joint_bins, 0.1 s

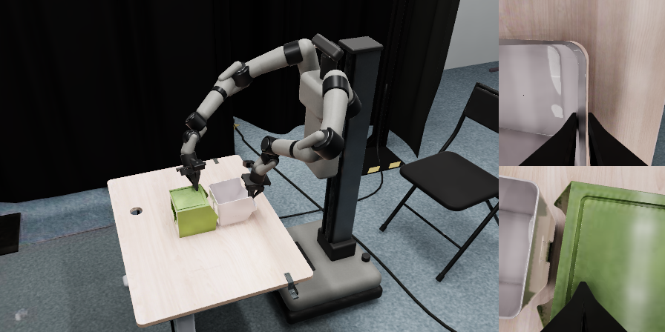R joints -69 13 -74 -60 27 15 -56, 524 41 140, -5 50 -86, 99 11 0, 0. L joints -59 49 -90 -125 19 56 -16, 318 76 71, 18 -14 -97, -98 2 -19, 10. Camera 861 1486 1246, -29 -77 -56, -93 36 0

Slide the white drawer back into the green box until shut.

128 128 128 128 128 128 128 0 128 127 129 131 127 126 125 0
